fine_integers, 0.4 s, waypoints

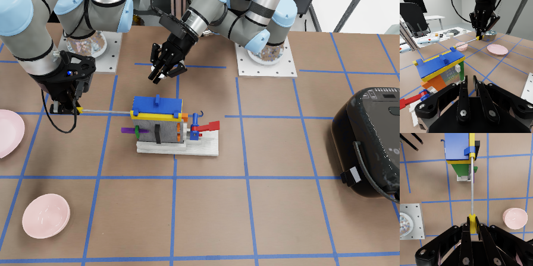R 435 -269 224, 0 0 -100, 100 -4 0, 16. L 306 -67 203, 59 -59 -55, -70 -71 1, 18. Camera 826 17 823, -47 7 -88, 2 100 7
43513,-26897,22359,22690,21724,79,1603,30580,-6721,20253,22949,-9389,12352,1795

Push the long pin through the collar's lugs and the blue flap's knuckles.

43881,-19307,22346,22740,21598,-85,0,30579,-6720,20273,22944,-9400,12346,1853
